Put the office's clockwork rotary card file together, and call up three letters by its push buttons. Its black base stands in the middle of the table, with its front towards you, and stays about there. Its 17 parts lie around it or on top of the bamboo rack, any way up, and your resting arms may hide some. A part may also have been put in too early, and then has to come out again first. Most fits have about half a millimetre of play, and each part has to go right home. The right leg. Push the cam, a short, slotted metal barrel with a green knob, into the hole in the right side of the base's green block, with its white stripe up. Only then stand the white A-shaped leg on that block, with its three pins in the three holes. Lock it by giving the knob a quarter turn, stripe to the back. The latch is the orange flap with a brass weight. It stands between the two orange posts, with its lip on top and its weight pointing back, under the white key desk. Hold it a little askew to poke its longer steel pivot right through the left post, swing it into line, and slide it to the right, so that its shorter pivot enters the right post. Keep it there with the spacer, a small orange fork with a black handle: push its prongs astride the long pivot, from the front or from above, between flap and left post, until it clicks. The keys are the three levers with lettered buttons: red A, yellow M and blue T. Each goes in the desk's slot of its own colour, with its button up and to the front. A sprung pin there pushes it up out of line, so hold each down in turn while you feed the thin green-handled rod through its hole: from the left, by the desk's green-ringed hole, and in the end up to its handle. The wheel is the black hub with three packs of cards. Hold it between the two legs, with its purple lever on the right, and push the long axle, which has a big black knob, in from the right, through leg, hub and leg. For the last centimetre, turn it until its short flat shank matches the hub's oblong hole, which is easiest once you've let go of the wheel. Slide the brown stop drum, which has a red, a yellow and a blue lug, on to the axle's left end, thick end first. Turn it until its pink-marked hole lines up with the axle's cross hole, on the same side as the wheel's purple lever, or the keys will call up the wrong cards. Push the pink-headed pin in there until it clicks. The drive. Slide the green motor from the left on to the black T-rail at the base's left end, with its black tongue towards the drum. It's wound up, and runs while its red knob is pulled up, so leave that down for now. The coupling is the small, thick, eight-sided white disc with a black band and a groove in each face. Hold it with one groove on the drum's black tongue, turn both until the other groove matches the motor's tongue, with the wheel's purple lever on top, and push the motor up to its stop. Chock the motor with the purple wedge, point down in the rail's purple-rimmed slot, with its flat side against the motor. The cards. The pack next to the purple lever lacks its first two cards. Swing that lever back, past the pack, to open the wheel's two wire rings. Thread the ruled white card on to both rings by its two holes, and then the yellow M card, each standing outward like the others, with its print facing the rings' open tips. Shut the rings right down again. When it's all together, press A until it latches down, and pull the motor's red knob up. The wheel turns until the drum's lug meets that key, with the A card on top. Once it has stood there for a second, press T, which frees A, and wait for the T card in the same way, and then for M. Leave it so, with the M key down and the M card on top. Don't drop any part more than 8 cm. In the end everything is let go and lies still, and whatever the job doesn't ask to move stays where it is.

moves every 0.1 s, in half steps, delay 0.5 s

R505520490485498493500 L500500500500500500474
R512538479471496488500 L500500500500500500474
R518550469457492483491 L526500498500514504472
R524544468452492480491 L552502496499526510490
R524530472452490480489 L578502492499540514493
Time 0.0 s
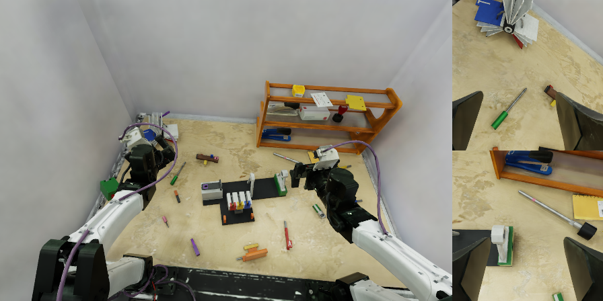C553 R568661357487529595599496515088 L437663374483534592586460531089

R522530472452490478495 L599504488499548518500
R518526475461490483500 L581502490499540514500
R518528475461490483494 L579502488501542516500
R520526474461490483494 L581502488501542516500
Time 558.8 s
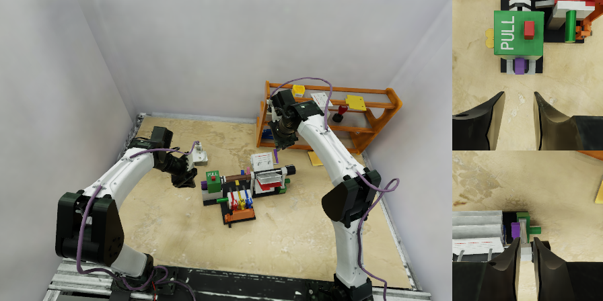C553 R551662383506588548596482522015 L473673350570571512517499402034

R549432532544486452505
R547424535546486452500
R547422533546486452500
R544420531546486452500
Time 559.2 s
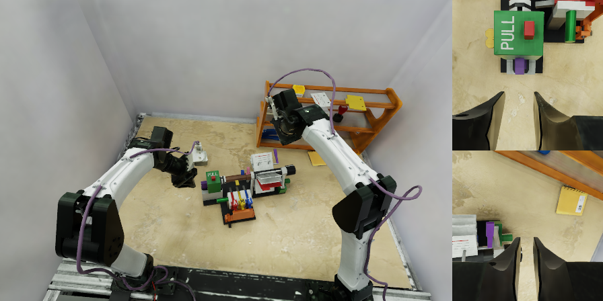C553 R556654385515577562589462525015 L473673350570571512517499402034

R544418529546486452500
R544420527547488454500
R544418527549488454500
R546416525549488454500
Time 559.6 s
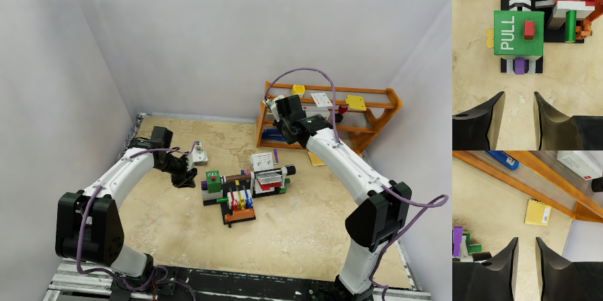C553 R562648387524562575577441524020 L473673350570571512517499402034

R548416522549488454500
R552414520549490454500
R552412518549488456505
R545412515549486456505
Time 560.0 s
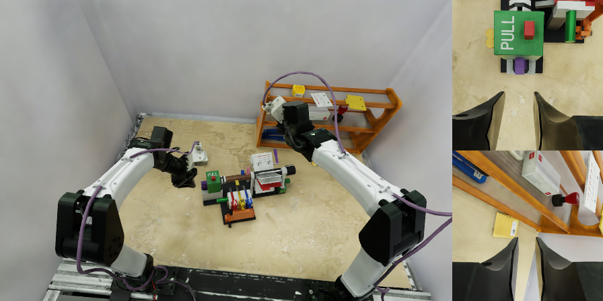C553 R567641390527542586560423519020 L473673350570571512517499402034

R535434509538488467500
R524452502526492478500
R516472499517496489500
R514486495510496493500
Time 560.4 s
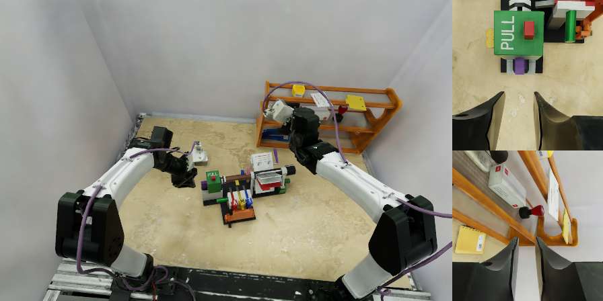C553 R572634393527521594541409508020 L473673350570571512517499402034

R515496493508498495500
R515498493506498498500
R514496493506500498500
R512492495
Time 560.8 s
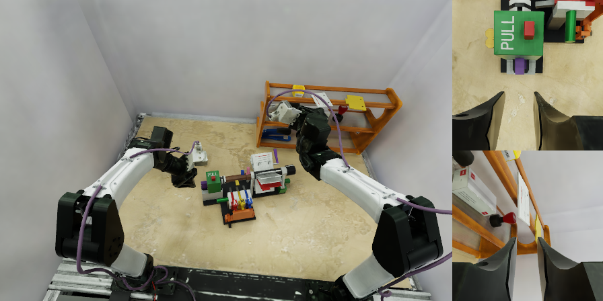C553 R577627395525504597527404497024 L473673350570571512517499402034

R512492495
R512494493
R510494495
R506496496
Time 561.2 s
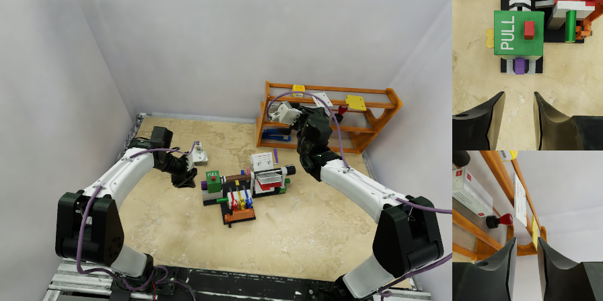C553 R577627395524503597525403496024 L473673350570571512517499402034

R502496500
hold
hold
hold
